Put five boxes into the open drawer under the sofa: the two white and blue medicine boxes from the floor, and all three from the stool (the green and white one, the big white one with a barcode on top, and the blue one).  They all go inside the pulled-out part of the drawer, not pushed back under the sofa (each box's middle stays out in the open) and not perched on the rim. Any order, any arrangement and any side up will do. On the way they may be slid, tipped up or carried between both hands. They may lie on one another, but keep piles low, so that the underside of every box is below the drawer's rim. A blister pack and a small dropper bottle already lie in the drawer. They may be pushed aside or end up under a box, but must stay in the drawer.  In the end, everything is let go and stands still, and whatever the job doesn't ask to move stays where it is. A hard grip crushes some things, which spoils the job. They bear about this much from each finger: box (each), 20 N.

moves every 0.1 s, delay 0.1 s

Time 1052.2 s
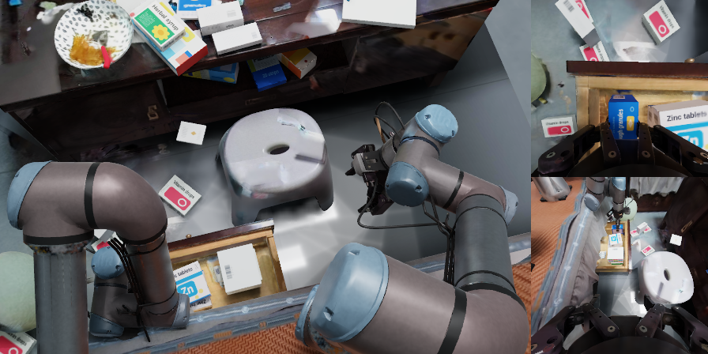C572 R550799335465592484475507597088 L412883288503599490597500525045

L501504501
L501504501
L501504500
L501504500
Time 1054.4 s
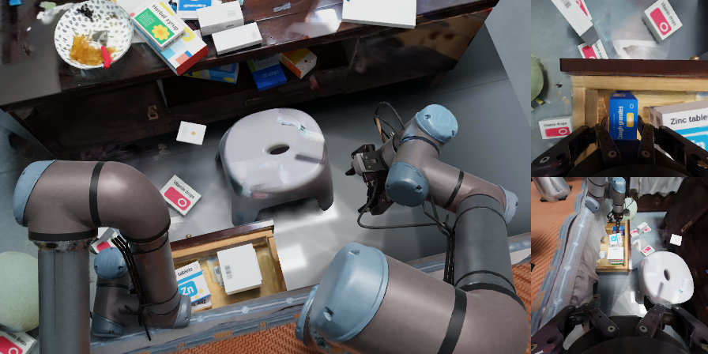C572 R550799335465592484475507597088 L413886288503599490597500525059

L500450501
L500434500
L498424508500500500529
L496418515500500500529
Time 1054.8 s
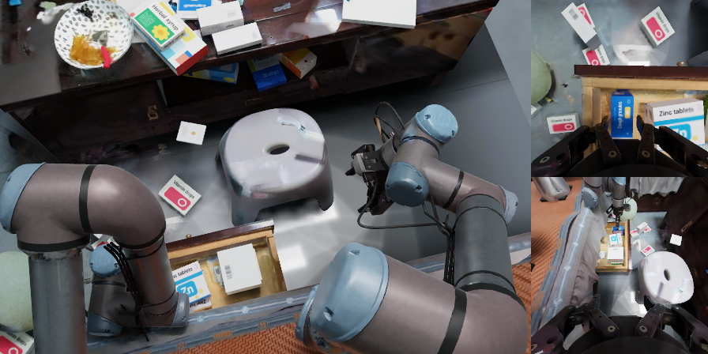C572 R550799335465592484475507597088 L413875288503599490597500525059

L493416522500500500529
L491414527500500500529
L491414529500500500515
L492434523
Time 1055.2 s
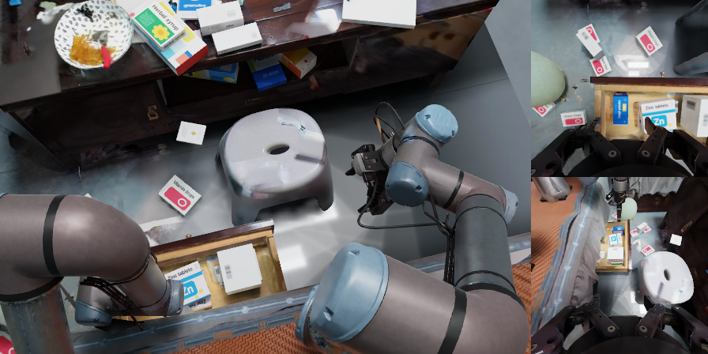C572 R550799335465592484475507597088 L412855293502599490597500525087

L492433524
L494452517
L496467512
L497480507
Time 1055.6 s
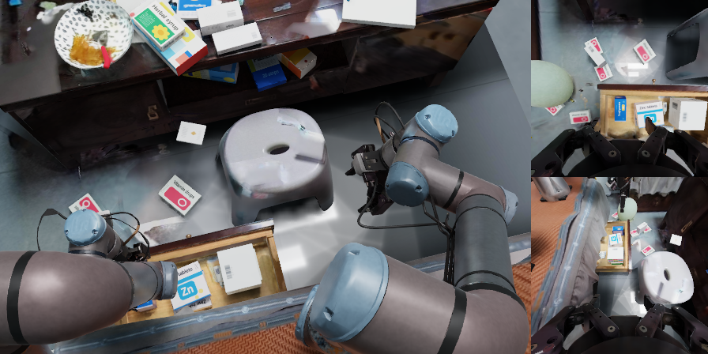C572 R550799335465592484475507597088 L410840298502599490597500525088

L498490504
L499495502
L499497502
hold
